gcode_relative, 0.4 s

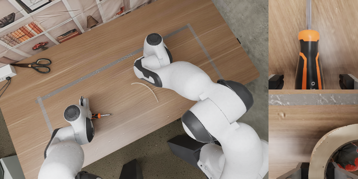R 625 -200 45, -3 -1 -100, 1 -100 1, 21. L 503 259 28, -1 -1 -100, -94 35 0, 76. Camera 324 65 1110, 18 -10 -98, -46 -89 0

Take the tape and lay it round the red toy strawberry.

T1 G91 G1 X-0.4 Y0.3 Z-11.9 A-0.1 B-0.4 C0.0 S0.0
T2 G91 G1 X-0.1 Y-0.2 Z-0.5 A0.0 B0.0 C0.0 S77.8
